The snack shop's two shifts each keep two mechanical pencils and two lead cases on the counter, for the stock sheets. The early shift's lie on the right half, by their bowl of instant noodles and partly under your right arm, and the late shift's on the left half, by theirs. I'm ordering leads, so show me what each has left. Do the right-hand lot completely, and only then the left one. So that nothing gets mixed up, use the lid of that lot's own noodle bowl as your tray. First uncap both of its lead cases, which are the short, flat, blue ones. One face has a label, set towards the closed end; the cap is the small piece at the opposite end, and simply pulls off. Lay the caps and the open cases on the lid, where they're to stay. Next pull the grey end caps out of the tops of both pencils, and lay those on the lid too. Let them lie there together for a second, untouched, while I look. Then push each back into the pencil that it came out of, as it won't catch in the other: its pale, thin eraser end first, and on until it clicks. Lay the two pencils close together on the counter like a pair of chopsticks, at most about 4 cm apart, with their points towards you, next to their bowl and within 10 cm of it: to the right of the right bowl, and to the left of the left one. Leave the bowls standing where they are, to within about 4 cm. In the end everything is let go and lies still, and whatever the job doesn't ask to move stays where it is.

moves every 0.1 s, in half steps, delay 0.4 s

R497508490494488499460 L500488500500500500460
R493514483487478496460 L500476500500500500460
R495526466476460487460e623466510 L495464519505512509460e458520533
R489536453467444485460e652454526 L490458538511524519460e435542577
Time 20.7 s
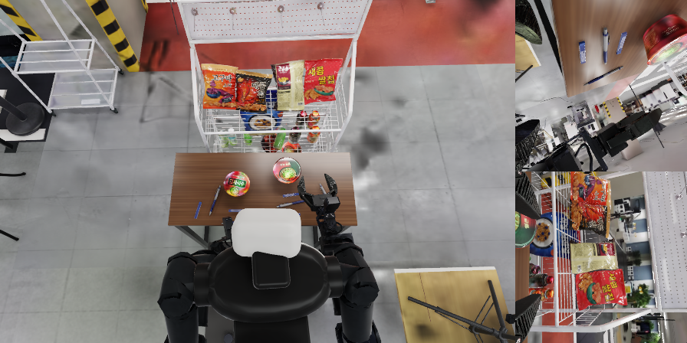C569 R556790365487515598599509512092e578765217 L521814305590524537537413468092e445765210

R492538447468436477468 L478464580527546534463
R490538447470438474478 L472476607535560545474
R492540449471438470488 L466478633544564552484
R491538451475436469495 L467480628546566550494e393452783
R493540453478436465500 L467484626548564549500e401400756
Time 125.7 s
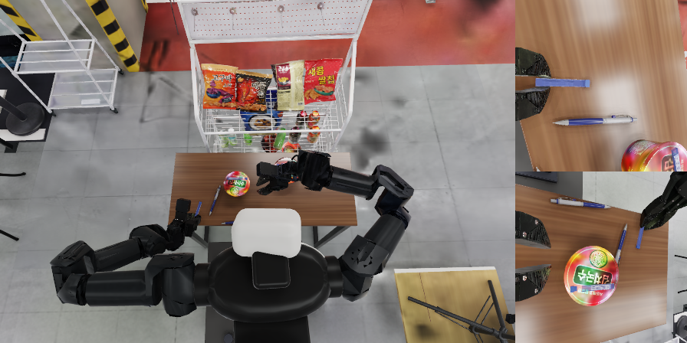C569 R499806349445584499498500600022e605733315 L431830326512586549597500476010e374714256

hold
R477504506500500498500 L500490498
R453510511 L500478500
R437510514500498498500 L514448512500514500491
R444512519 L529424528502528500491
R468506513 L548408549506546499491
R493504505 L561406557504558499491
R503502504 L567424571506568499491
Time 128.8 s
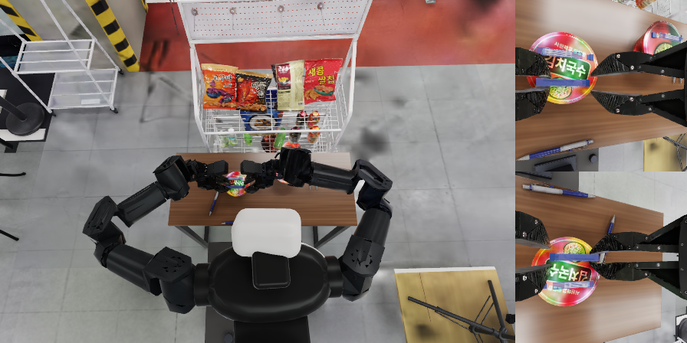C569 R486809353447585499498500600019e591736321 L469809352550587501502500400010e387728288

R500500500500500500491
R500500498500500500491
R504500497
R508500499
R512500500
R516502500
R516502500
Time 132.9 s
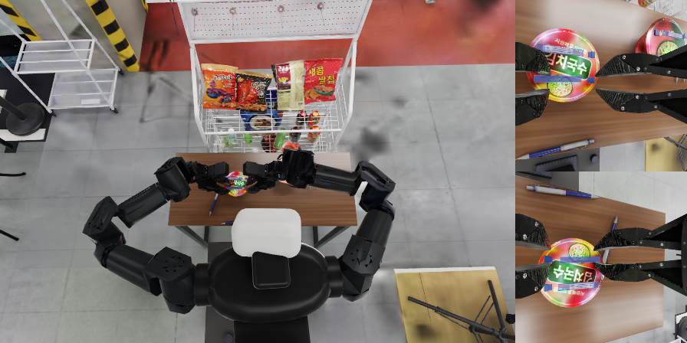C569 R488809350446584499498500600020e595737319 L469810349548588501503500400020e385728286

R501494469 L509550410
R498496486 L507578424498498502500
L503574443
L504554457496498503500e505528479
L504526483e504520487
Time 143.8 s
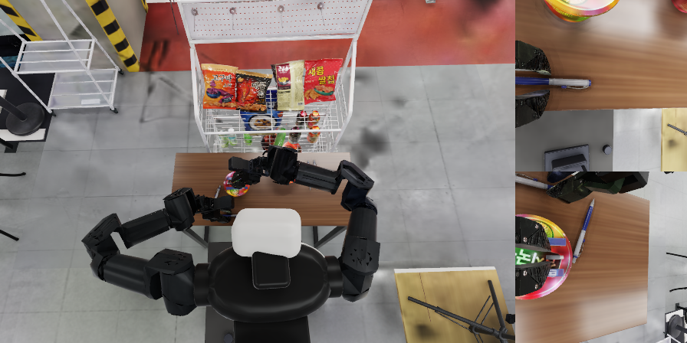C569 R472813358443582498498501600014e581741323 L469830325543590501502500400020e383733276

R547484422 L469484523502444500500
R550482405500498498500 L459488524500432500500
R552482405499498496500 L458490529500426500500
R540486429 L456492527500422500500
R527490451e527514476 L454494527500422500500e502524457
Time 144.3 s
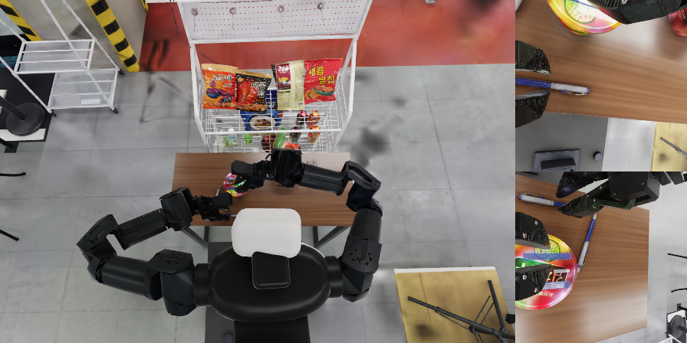C569 R478808348444583499498500600021e587741320 L465825327542590511526500403020e382732273

R513494480 L454496527500424498500e504526459
R503496493 L458496529499424496500
R501498504 L467498519500440498500
L477500512500458498500
L491500505500480500500
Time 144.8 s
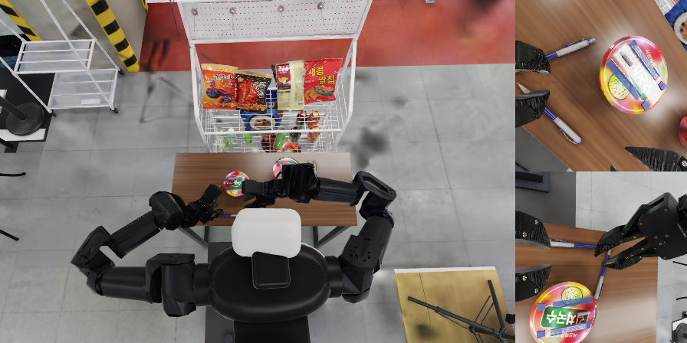C569 R487806332445584498497501600022e596743315 L455823335525590536582501442020e381734265

L496500503
hold
hold
hold
hold
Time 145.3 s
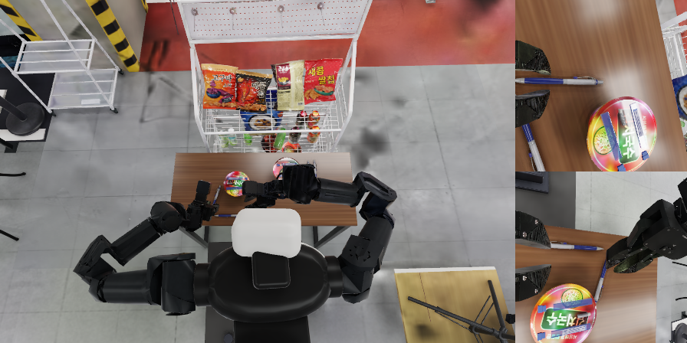C569 R487806332445584498497501600022e596744314 L450823337512590542596500471020e382738260

L502510510
L503520518
L504516514
L502514512
L502516512
L502516510
L503514508
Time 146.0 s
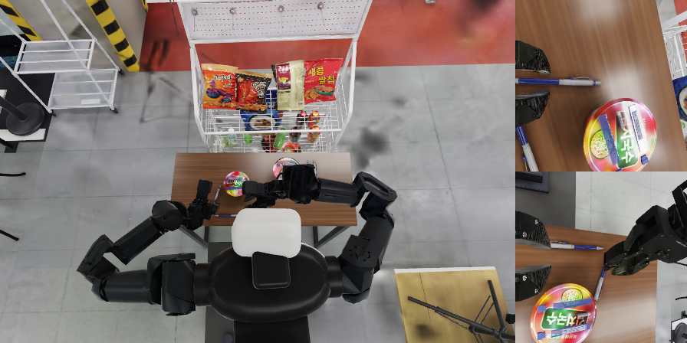C569 R487806332445584498498500600022e596744314 L450825339512590542596500472020e383740261

L503514510
L503510508
L501510506
L503512504
L502508502500502500480
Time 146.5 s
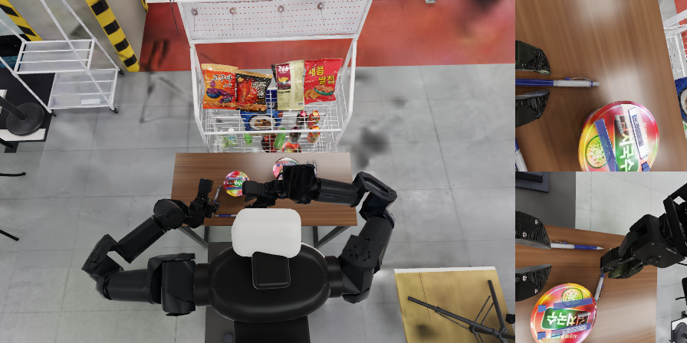C569 R487806332445584498498500600022e596744314 L450829342512590542596500471020e385743262

L502502502500502498480
L500500500500502500485
L498502500500500500493
L498502500500500500493
L496500501500500500493
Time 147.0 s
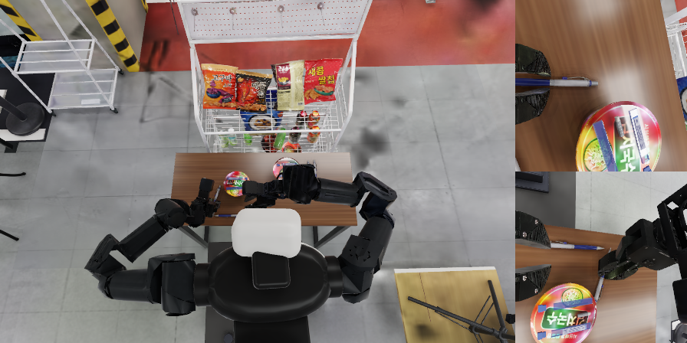C569 R487806332445584498498500600022e596744314 L451830342513590542596500471008e386744263

hold
hold
hold
hold
R502504500500500502495 L500490500
R504508499501500504495 L500478500
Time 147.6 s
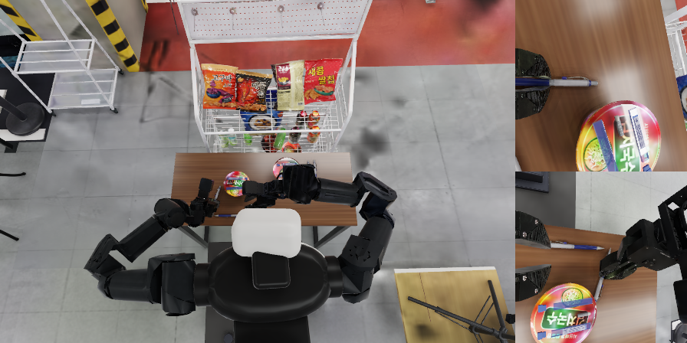C569 R487806332445584498498500600022e597744314 L451830342513590542596500470008e385743263

R503512495 L502442502
R503512493499500504500 L503414504
R501506496 L505396507502506500493
R503506493 L507394503502512502493
R497500494 L518424499504536501493
R497500494 L527460492504558499493
R497502494 L528488486502570500493
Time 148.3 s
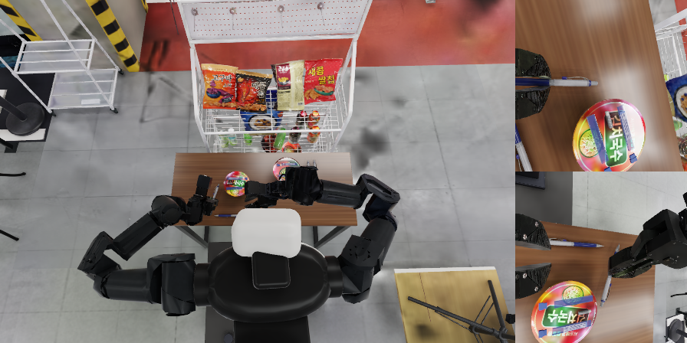C569 R488807333443582500499499600018e599744312 L450817341514591540595499470008e383738264

R497502496 L530496485502574502493
R497500496 L534500483502576502493
L539502478502578500493
L537506474502584500493
L536508468500588502493
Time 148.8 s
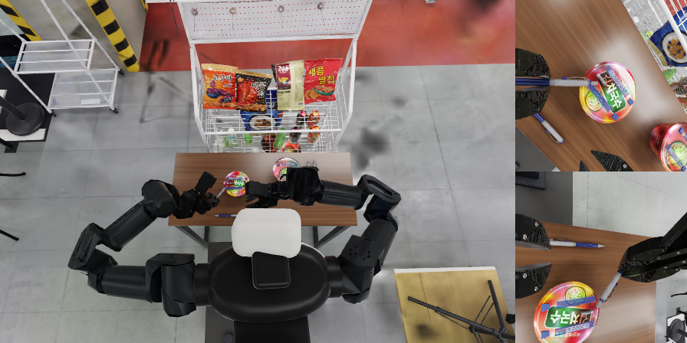C569 R488807333443582499498499600018e600744312 L456808338532590530569500428008e380731269

L528510469498570502493
L517508479500546502493
L511504492500522500493
L506500497500506500493
L504498501
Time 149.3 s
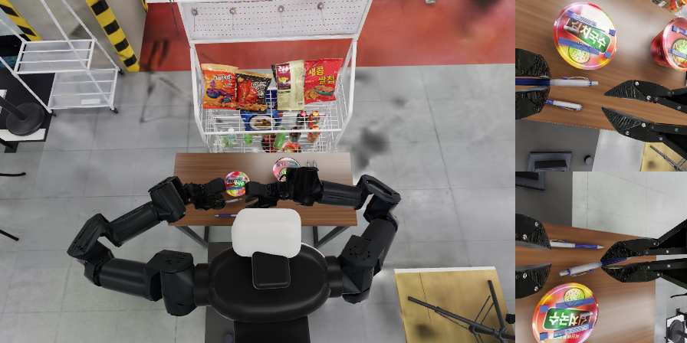C569 R487807332442582499498500600018e600744312 L465809333544590503508500400008e380727274

L504498501
L504498501
L504498501
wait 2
R494504499
R486510500
R484510500
R488510500
R494506501500500498483
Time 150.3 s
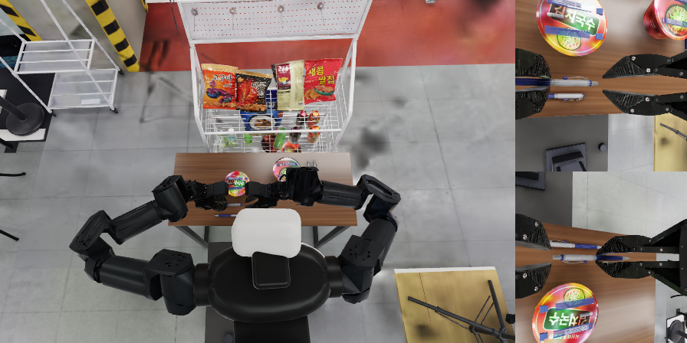C569 R487807332442582499498500600018e599744312 L466809332544590501502500400008e381727276

R500504500500500498483
R500502502500500500488
hold
hold
hold
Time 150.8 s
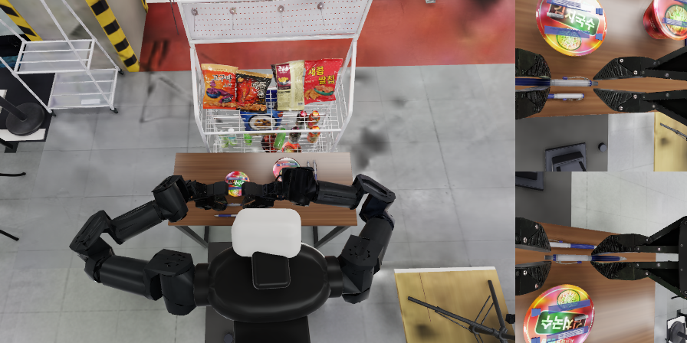C569 R485809332443582499498500600005e596745313 L466809332544590501502500400008e381727276

R506500499
R510500500
R514500500
R516500502
R516500502
R512500502
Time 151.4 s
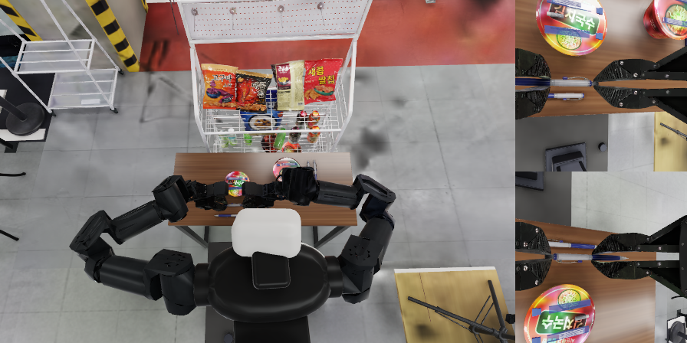C569 R486809332443582499498500600005e598745312 L466809332544590501502500400008e381727276

R510500500
R510500500
R508500501
R504500501
hold
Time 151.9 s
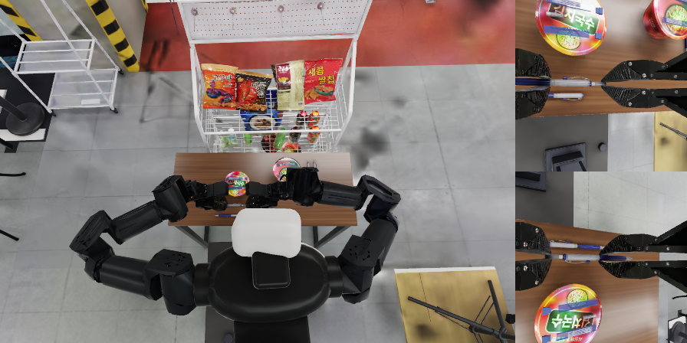C569 R488809332443582498498500600005e600744311 L466809332544590501502500400008e381727276

hold
R495498519
R487498536
R478498558
R476500566
R477500572
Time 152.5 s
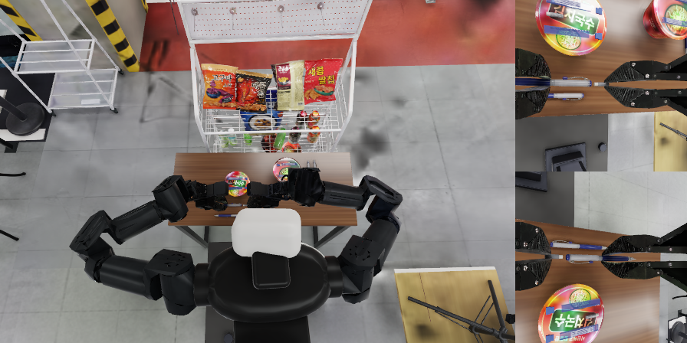C569 R489809333443582498498501600005e600743312 L466809332544590501502500400008e381727276

R478502566
R482504555
R486504543
R489504534
R488502528
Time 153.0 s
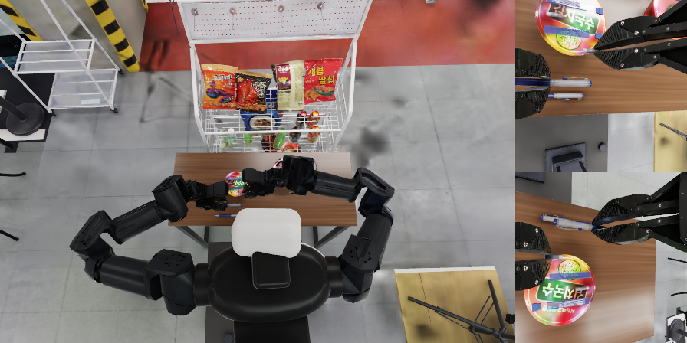C569 R483809349443582498498500600005e593741318 L466809332544590501502500400008e381727276

R494502517
R496506511
R495510509
R495512509
R495512509
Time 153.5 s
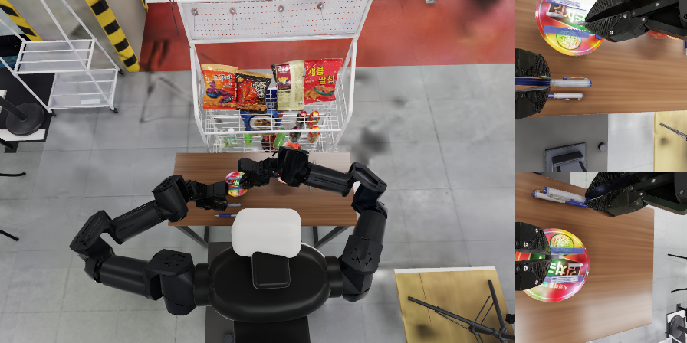C569 R481810356443582499498500600005e588740320 L466809332544590501502500400008e381727276

R497510507
R498510502
R498512500
R498508498500500500514
R497506496500500500511
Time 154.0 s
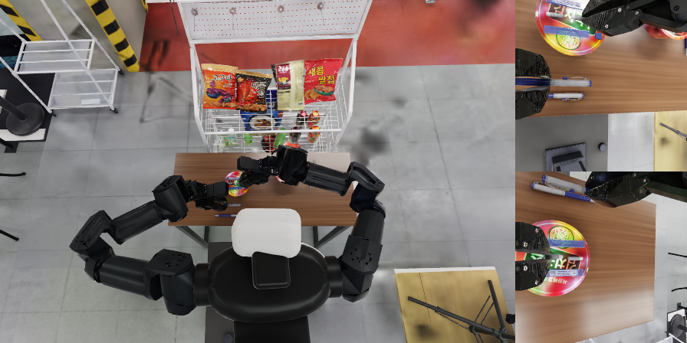C569 R480812358443582499498500600005e587740321 L466809332544590501502500400008e381727276

R498502498500500500508
hold
hold
hold
hold
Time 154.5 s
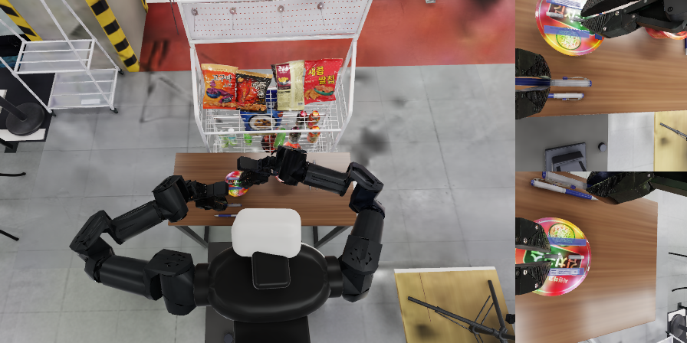C569 R480814358443582499498500600014e587741321 L466809332544590501502500400008e381727276

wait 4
R500486502
R500472500
R504472501501500504500
R511480504
R519492503500500502500
R516490498499498504500
R510494500
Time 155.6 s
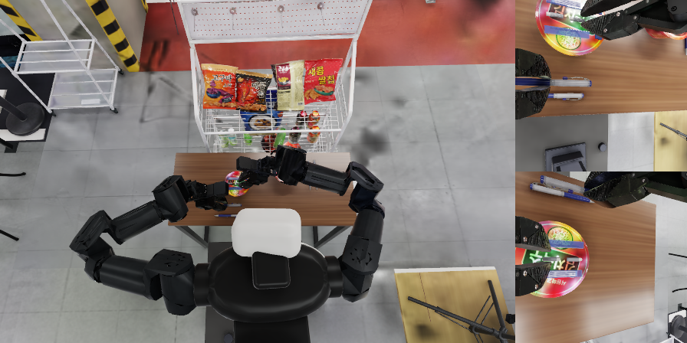C569 R479810358442582499498500600014e587740321 L466809332544590501502500400008e381727276

R504498501
hold
hold
hold
hold
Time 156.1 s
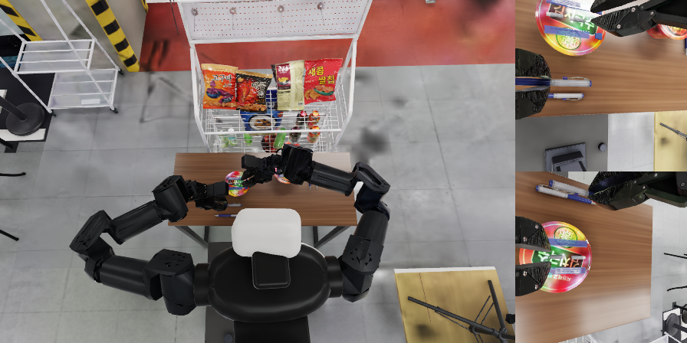C569 R483809358441581499498500600014e591739320 L466809332544590501502500400008e381727276

hold
hold
hold
hold
hold
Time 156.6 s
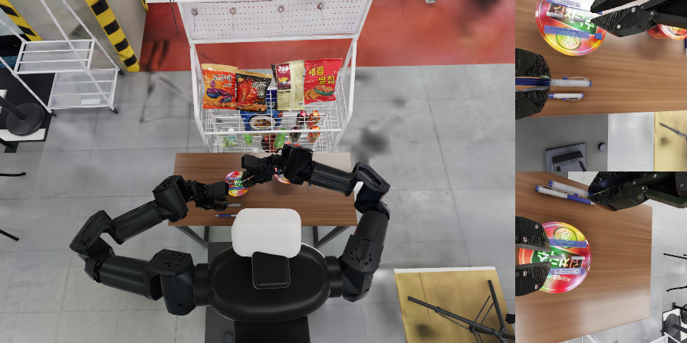C569 R483809358441580498497500600014e591739320 L466809332544590501502500400008e381727276

hold
hold
hold
R498506500
R494514499
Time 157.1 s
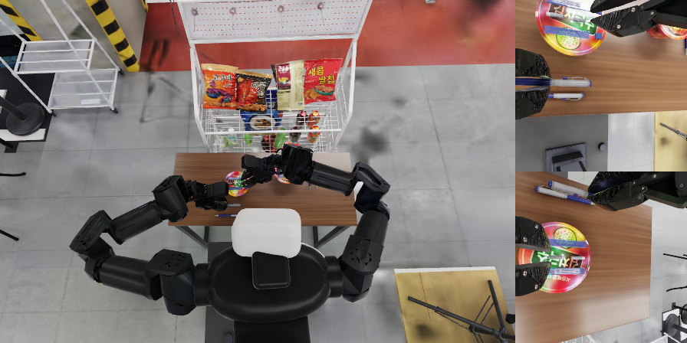C569 R483809358441580498497500600014e591739320 L466809332544590501502500400008e381727276

R492518499
R492518499502502498500
R494516501
R494516499
R496514501
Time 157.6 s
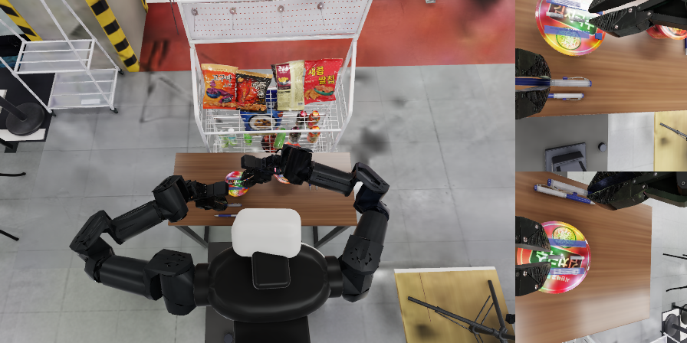C569 R482811358440580498497501600014e590740320 L466809332544590501502500400008e381727276

R496510501
R498508500
R498506500500502500486
R500506500500502500486
R500504502500500500491
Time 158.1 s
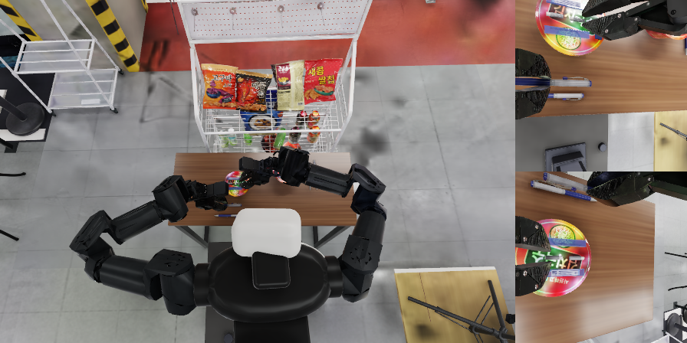C569 R480814358441581499498500600014e588742319 L466809332544590501502500400008e381727276

R502504502
R502504502
hold
hold
hold
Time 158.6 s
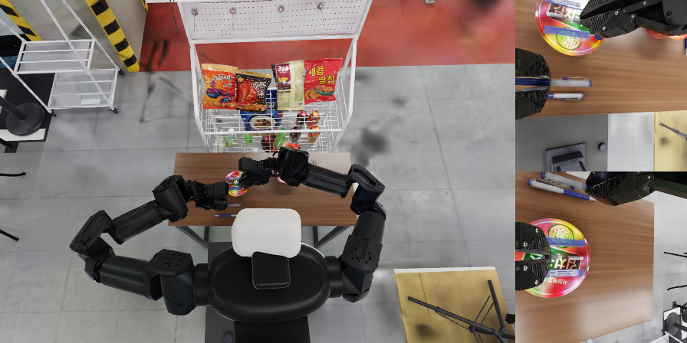C569 R480814358440580499499500600005e588742319 L466809332544590501502500400008e381727276

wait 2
R502494500 L500506498500500490493
R502488500 L502512498501500478493
R500480500 L491522497498498476493
R498472502 L493522497498498476493
R506474487501500506496 L493516497498498486493
R513480468502500510496 L493510497
R533490426499500520496
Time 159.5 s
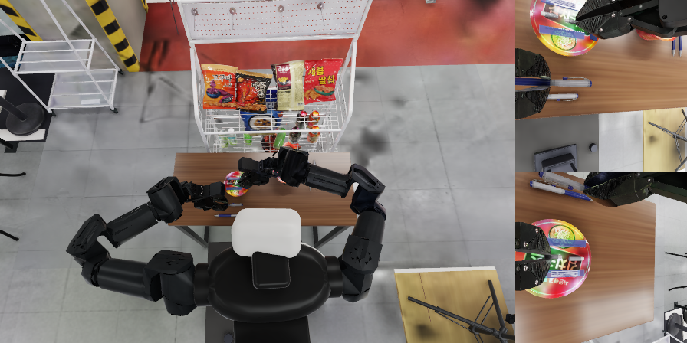C569 R480813357441581499499500600005e590742319 L467810332555583501501501400008e379726272

R542490392498498529496
R546496388498498527496
R528492393498496525496
R506492434498498516496
R491496469499500506496e507514479
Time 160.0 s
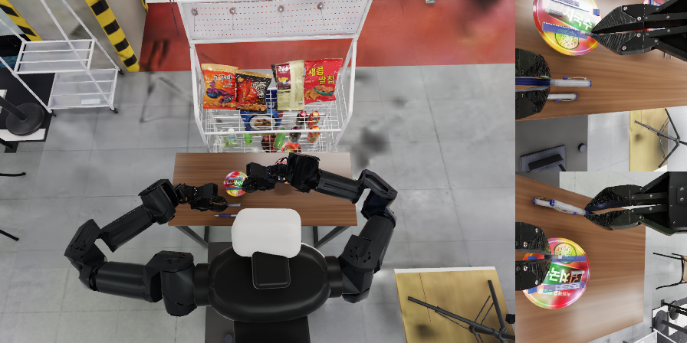C569 R488810343430572500499499600005e602743310 L466812332560580501502500400008e378725270

R487492492
R491492495
R498494498
R498494498
R498496500
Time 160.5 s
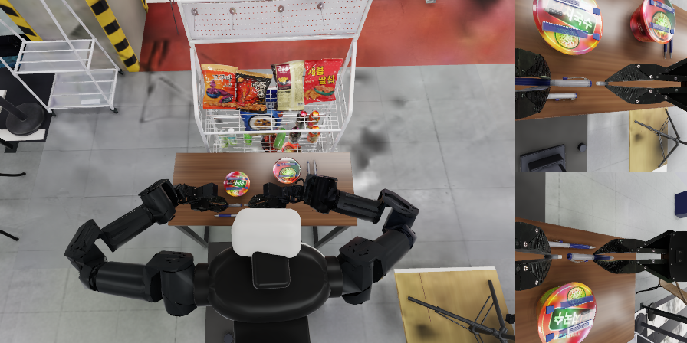C569 R490810332424565499499500600005e613745299 L466812332560580501502500400008e378725270

hold
hold
hold
R496500499
R492500499
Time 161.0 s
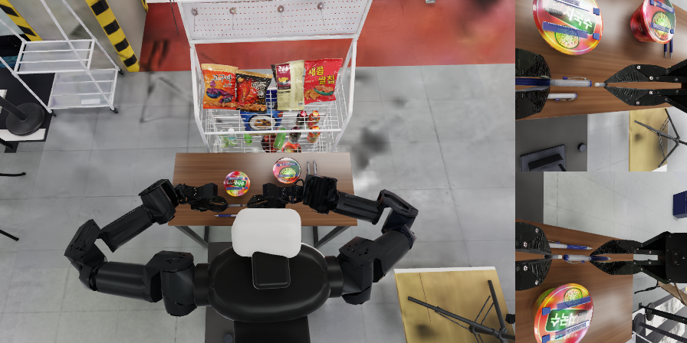C569 R489809332424565499498500600005e613745299 L466812332560580501502500400008e378725270

R490500500
R490502502
R494504501
R496504501
R496504501
R496504501
R494502499
R494502499
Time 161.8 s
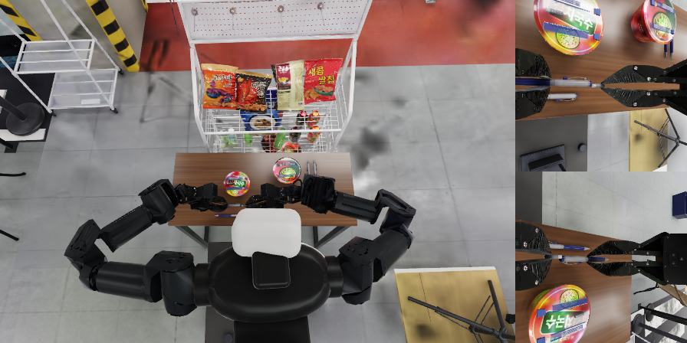C569 R488809332424565499498500600005e612746299 L466812332560580501502500400008e378725270

R496502499
hold
hold
hold
R498498500500500490496
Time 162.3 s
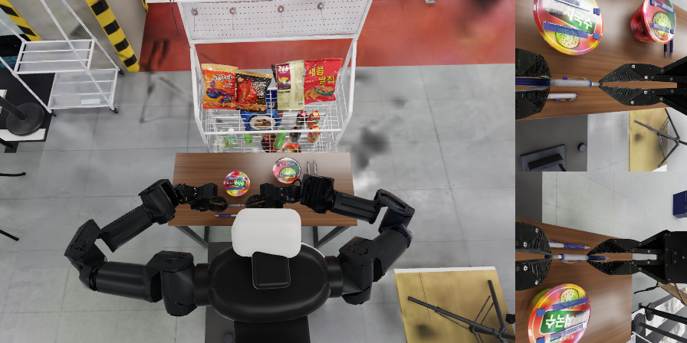C569 R487810332424565499498500600005e610746301 L466812332560580501502500400008e378725269

R498494500499502482496
R496488503501502478496
R497488505502502475496
R495488507503500477496
R495488507502500484496
R495490505502500490496
R496492501501500494496
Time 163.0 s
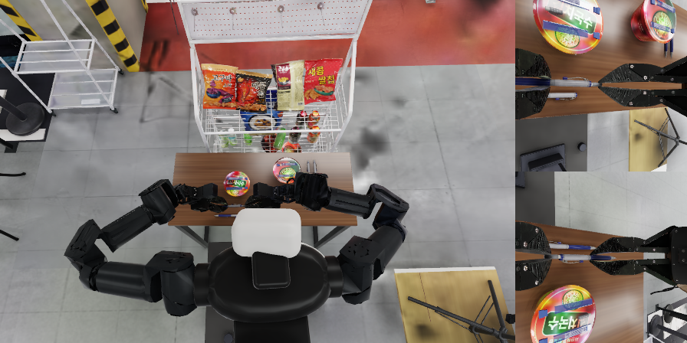C569 R487809332435576500500501600005e605746305 L466813332560580501502500400008e378725269

R496492499
R495494497
R494494499501500494496
R490494502500500488496
R490494503501498492496
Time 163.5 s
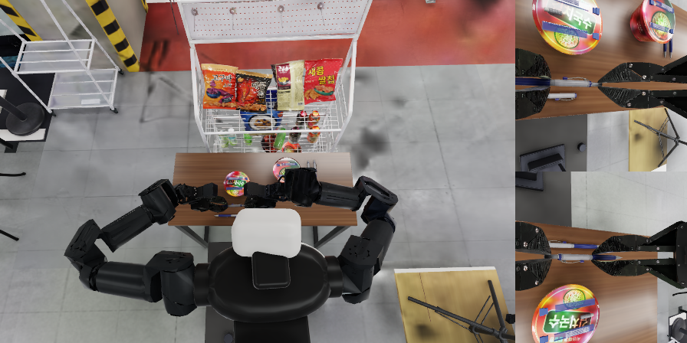C569 R487809332443582500501500600005e596746312 L466812332560580501502500400008e378725270

R492494503
R494494501
R494496501
R494496501
R496496501
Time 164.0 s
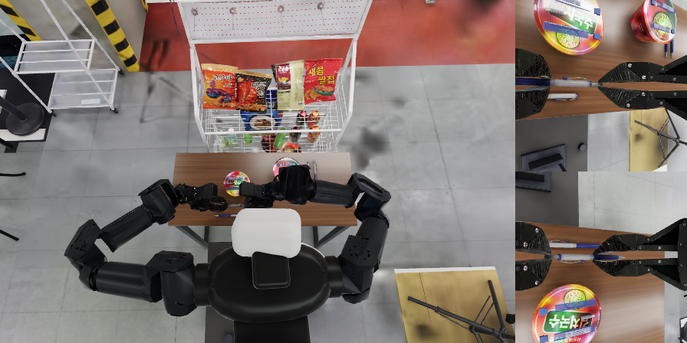C569 R486809332449586500501500600005e593747314 L466812332560580501502500400008e378725269

R496496499
R496496501
R496496501
R496496501
R496498501
R498498500
R504500499500502512496
R510502498501502520496
R516508496500502514496
R511506494 L498504498
R509506495 L496504499
R506506497 L496502499
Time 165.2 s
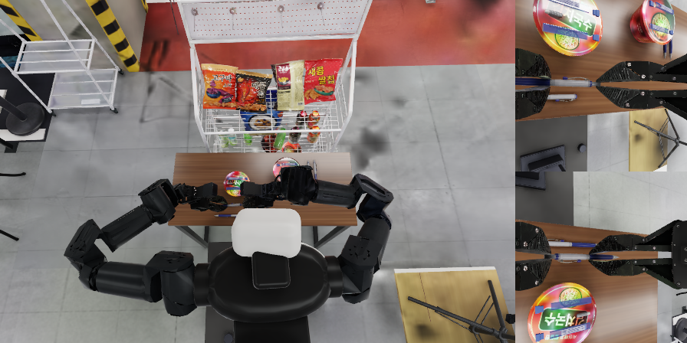C569 R485807332441581501501499600005e596746312 L466812332560580501502501400008e378725270

R503504495497500496496 L496502501
R504504499497500494496
R505504503499500492496
R505504505499500494496
R505502507
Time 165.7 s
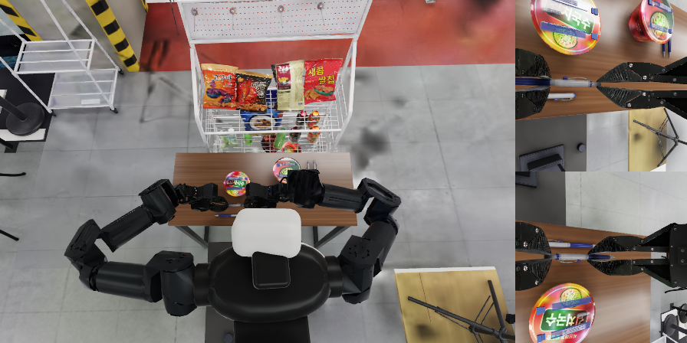C569 R486808332440580501501499600005e600746310 L467812332560580501501500400008e378725270

R503504504498502490496
R498504500500502484496
R500504500500500490496
R504504499
R506504499
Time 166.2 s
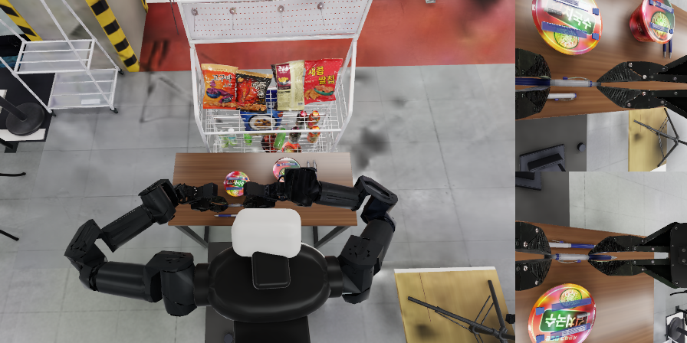C569 R485808332444583500501500600005e597746312 L466812332560580501502500400008e378725270

R506504499
R506504499
R506504499
R506504499
R504504499
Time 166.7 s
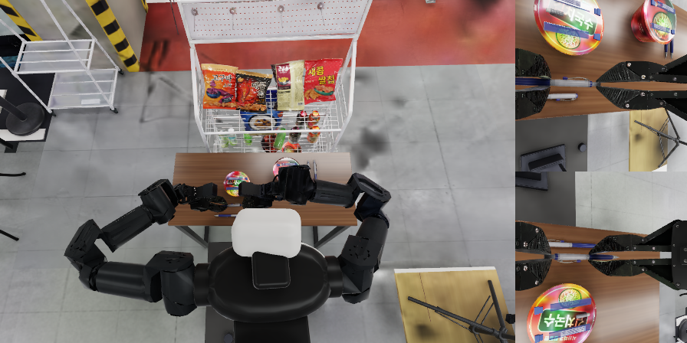C569 R486808332449586500501500600005e589746316 L466812332560580501502500400008e378725269

R504502499
R504502499
R504502499
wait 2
R498498500500502486496
R496494501500502472496
R486490502501500478496
R486492502500500488496e452482528
R488496502e479476521
R488498504
R488498504
R490496502
R492496501
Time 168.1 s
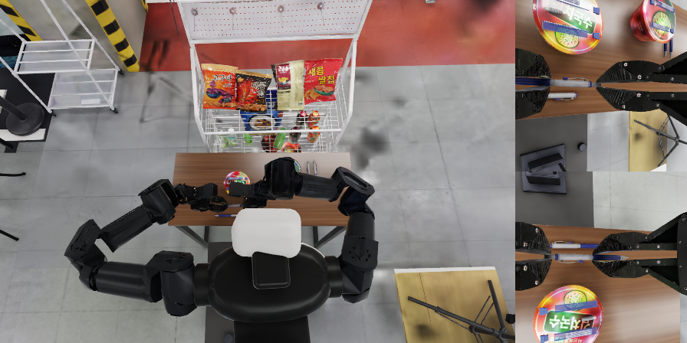C569 R485807332462593500502501600005e579746320 L466812332560580501502500400008e378725270

R492496501
R492496501
R492496501
R492496501
R494496499
R496498501
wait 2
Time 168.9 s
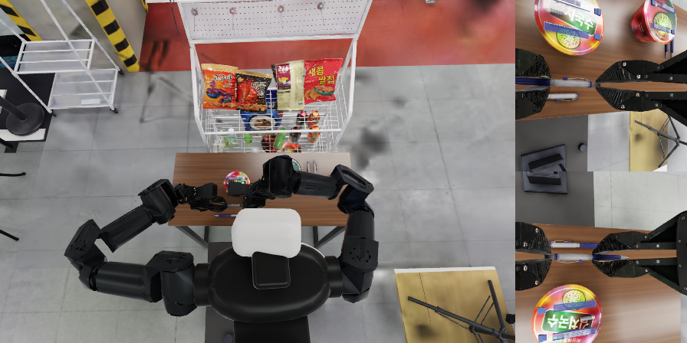C569 R484808332462593500501500600005e578745321 L466812332560580501502500400008e378725269

hold
R500500500500500500514
R500500500500500500513
R500500500500500500510
R508504501500500498505
R508504501
R506504501
